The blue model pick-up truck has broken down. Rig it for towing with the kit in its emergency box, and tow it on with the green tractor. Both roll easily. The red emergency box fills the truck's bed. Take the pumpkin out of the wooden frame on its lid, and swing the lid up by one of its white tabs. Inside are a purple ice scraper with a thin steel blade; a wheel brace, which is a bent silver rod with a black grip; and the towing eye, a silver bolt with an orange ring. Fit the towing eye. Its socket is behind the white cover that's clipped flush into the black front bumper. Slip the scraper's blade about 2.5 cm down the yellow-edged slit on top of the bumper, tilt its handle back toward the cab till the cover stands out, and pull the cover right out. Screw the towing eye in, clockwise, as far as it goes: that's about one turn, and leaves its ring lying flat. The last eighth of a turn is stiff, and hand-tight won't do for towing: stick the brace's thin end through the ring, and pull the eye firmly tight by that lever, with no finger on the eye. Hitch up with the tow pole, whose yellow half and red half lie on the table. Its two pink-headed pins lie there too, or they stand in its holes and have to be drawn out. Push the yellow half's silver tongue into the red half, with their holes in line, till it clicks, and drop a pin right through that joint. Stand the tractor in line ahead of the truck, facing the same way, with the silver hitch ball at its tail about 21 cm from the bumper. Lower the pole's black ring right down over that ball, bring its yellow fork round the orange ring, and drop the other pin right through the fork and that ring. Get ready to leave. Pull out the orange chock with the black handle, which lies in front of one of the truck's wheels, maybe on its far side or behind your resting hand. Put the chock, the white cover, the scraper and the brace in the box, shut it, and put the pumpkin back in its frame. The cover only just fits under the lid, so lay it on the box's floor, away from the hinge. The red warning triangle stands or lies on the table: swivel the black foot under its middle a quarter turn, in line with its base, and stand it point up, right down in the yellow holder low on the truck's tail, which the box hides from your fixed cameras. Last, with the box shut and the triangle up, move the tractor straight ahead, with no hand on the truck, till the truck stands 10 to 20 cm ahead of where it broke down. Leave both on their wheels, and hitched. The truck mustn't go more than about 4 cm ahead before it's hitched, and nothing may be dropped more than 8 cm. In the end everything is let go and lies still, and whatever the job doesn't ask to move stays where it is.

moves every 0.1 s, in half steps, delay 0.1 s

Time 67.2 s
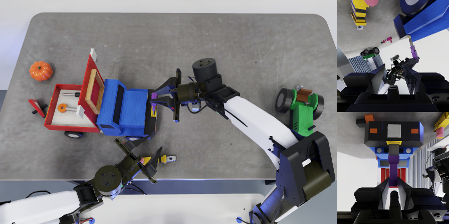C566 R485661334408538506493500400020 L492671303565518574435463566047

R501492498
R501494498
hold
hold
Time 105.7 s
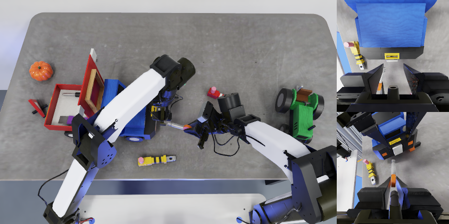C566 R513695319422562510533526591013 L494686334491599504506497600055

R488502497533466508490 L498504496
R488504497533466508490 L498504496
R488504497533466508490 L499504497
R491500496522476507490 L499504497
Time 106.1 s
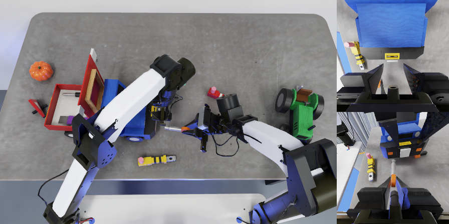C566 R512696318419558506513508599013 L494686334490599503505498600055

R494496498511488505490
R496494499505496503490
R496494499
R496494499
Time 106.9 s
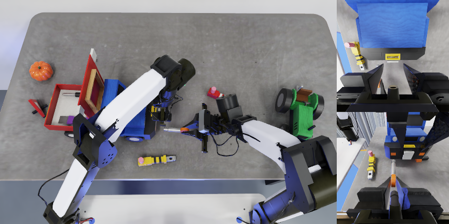C566 R511696318417556505507501600013 L494687334489599502505498600055

hold
hold
R490500501 L497520501499498502500
R483500501 L496542499
R477502502500498500490 L496548499
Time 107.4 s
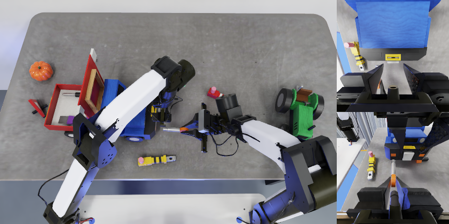C566 R510696318417555504506501600013 L493689333489599501505499600055

R479506503 L497540505
R479506503 L500518507
R479506503499500497490 L500506507
R488506504 L501500503502500501460
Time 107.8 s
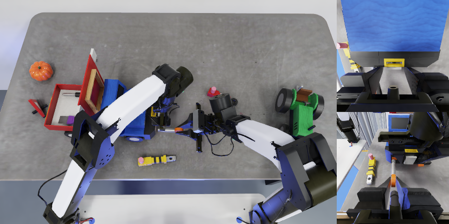C566 R506696318416555503504500600012 L493696333489599501504499600055

R496506502 L499500502502500501460
R501504503 L499500502502500501460
R501504503 L498500503502500501468
R501504503 L498500503502500501468
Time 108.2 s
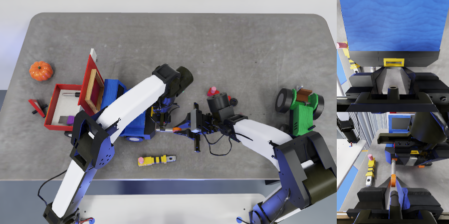C566 R504696318416555502503500600012 L493696333489599502504499600034

R502506501 L499500502501500503468
R500504500 L506498502501500496490
L516498501499500490490
L526498500499500490490
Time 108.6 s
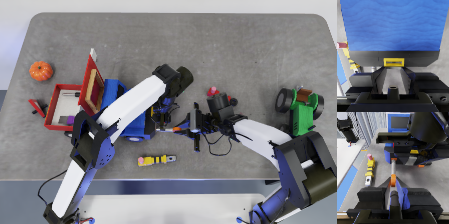C566 R504696318417556503504500600012 L493696333489599502504499600034

L529498500500500493490
L528500501
L518500502
L511502498
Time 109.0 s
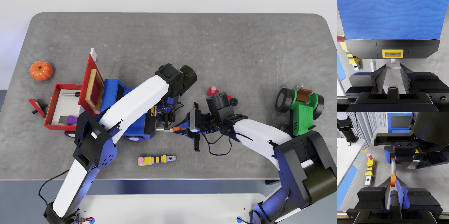C566 R504697318417556503504501600012 L498695333493600503505498600033

L512504496
L515504495
L516504494
L511504495
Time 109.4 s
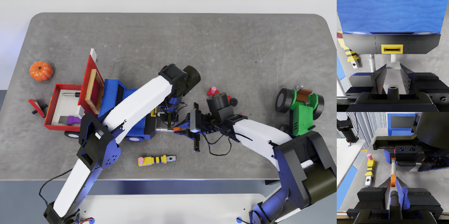C566 R504697318417556503504501600012 L500695334494600503504497600033

L503504495
L501504496
L501502496
L501502496
L499504497
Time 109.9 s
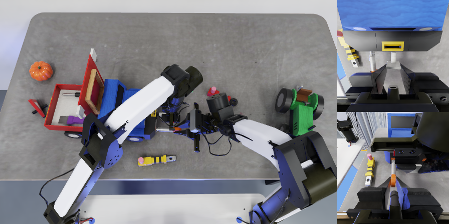C566 R504697318417556503504501600012 L501695333493600503504497600033

L501504498
hold
hold
hold
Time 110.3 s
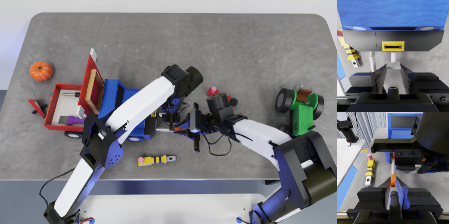C566 R504697318417556503504501600012 L501695333493600502504498600033

hold
hold
L500478500502500497490
L500454500506500494490
L500438500507500493490
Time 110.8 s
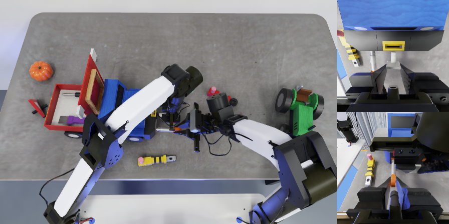C566 R504697318417556503504501600012 L501694333494600502504498600033

L502434501510500492490
L475430476509498501490
L449420454510496507490
L433414442511496509490
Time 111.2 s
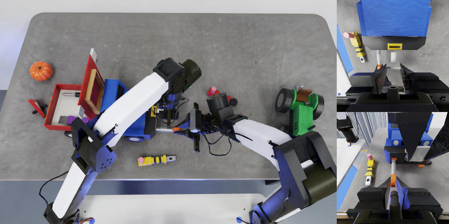C566 R504697318417556503504501600012 L499681330497600507503493600033

L430418442513498509490
L424428441514500507490
L421432441517502504490
L431446452516504498490
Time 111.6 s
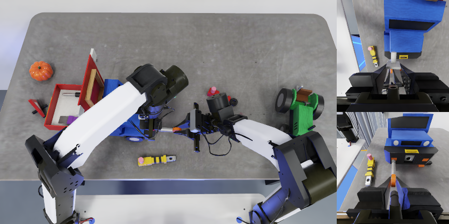C566 R504697318417556503504501600012 L487667319492599513503487599033

L438460464514506497490
L443468470512506496490
L463478483510504499490
L460478484511506498490
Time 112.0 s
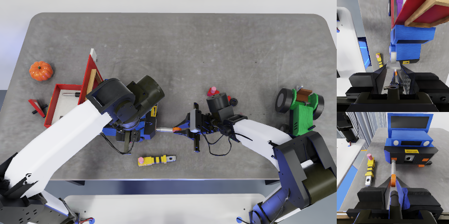C566 R504697318417556503504501600012 L473657310495598521505479598033

L447480475509508497490
L436470470512508493490
L459480483509506497490
L457488486508506496490
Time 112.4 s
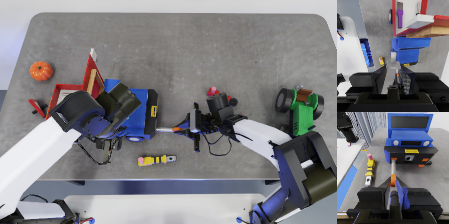C566 R504697318417556503504501600012 L464653304498596526507474596033

L442490483509506494490
L430484478510506492490
L458488487506506494490
L457498496503506495490
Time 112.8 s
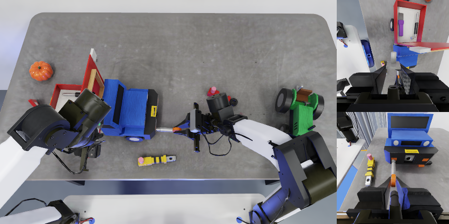C566 R504697318417556503504501600012 L452651301502595530508470595033

L442504498503504492490
L428502496505504492490
L458500499504506493490
L461508513501506496490
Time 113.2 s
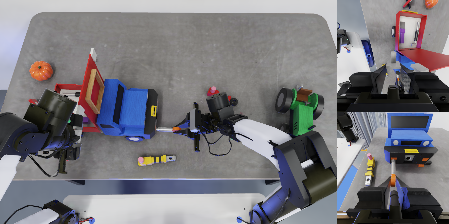C566 R504697318417556503504501600012 L441652299506595531505469595033

L449516524498502496490
L438520529498500496490
L462512521
L470516531498504499490
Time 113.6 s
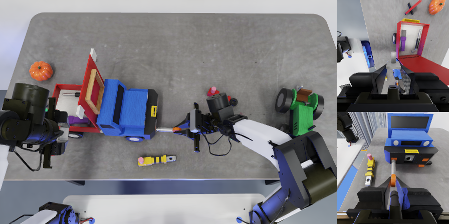C566 R504697318417556503504501600012 L431656303507596527502473596033

L464522544494500501490
L457528555493496503490
L470514538
L477516542498500503490
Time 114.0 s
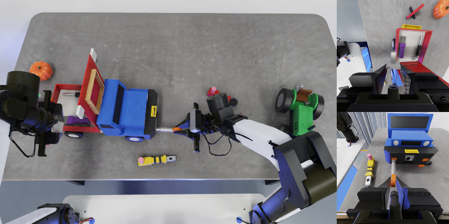C566 R504697318417556503504501600012 L424661310507598519500481598033

L474522555494498506490
L467532565491496506490
L476516544497498505490
L480514545497500508490
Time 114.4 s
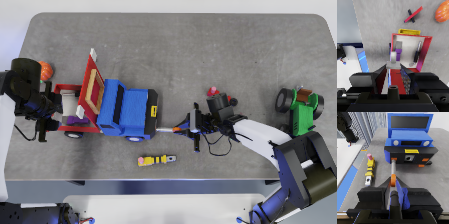C566 R504697318417556503504501600012 L419667319505599512497488599033

L478522555493502510490
L474530562491500511490
L480518545495500508490
L483512537497502508490
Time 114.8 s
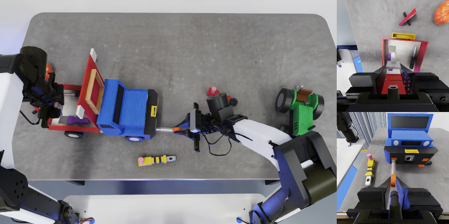C566 R504697318417556503504501600012 L416672328502600506497494600033

L486512536497502508490
L488514533496502507490
L490510527497502505490
L491506521498504506490
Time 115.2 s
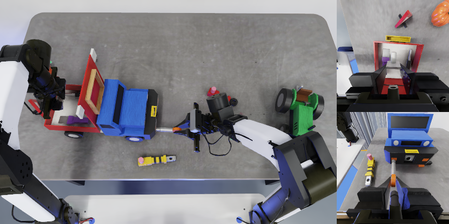C566 R504697318417556503504501600012 L414675335499600502498498600033

L491504518498504506490
L492504516498502506490
L493504514
L494504513
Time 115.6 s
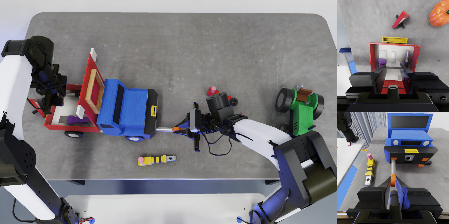C566 R504697318417556503504501600012 L413677338497600500499500600033

L493502514499502504490
L494500513
L494500506
L496498502
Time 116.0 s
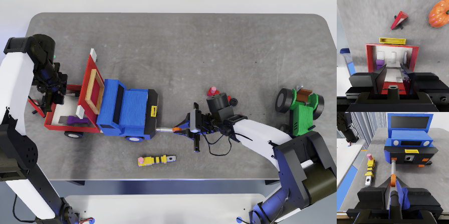C566 R504697318417556503504501600012 L413678340497600499499501600033

L496498502
L496498502
L496498502
L496498502
L499498502
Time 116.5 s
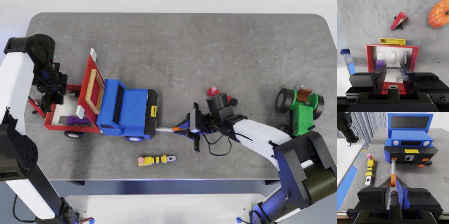C566 R504697318417556503504501600012 L412678340496600499499501600033

hold
hold
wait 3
R518502524 L500514500
R538502549 L500528500502502501490
